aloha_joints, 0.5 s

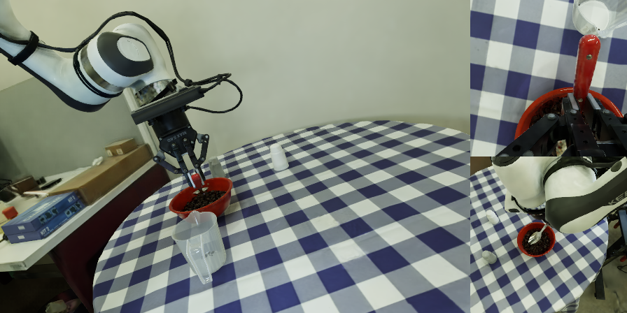R joints 35 29 -28 -116 1 131 -38, 547 42 113, -17 -23 -96, -73 69 -3, 14. Camera 127 -376 326, 77 56 -31, 47 -83 -31
[0.610, 0.510, -0.481, -2.032, 0.026, 2.285, -0.656, 0.16]

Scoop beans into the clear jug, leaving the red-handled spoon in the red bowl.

[0.527, 0.326, -0.441, -2.287, 0.188, 2.554, -0.832, 0.00]
